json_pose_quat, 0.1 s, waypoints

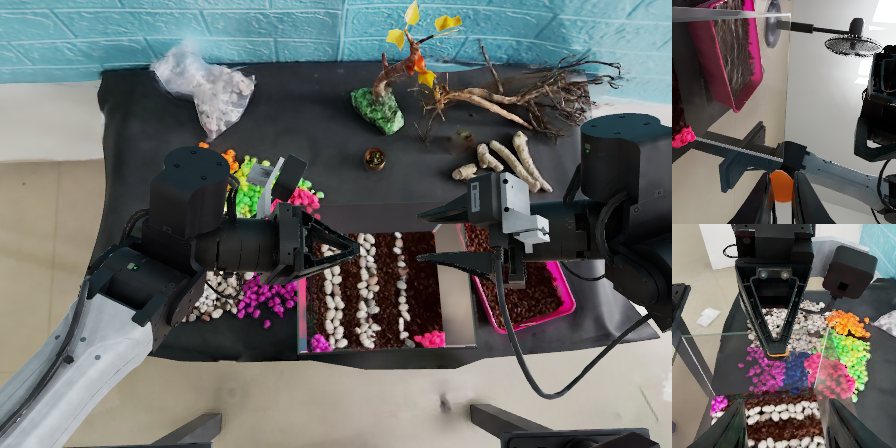R 276 -73 248, 5 92 -39, 100 -6 -1, 41. L 274 16 204, 0 -95 -32, 9 -32 94, 12. Camera 174 37 729, 24 -2 -97, -3 -100 1
{"right": {"position": [0.276, -0.073, 0.248], "rotation": [0.381, -0.609, -0.570, -0.400], "gripper": 0.041}, "left": {"position": [0.274, 0.016, 0.204], "rotation": [0.582, 0.812, 0.037, -0.028], "gripper": 0.012}}

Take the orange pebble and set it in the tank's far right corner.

{"right": {"position": [0.274, -0.054, 0.246], "rotation": [0.401, -0.592, -0.573, -0.401], "gripper": 0.040}, "left": {"position": [0.274, 0.016, 0.226], "rotation": [0.599, 0.801, 0.012, -0.008], "gripper": 0.008}}
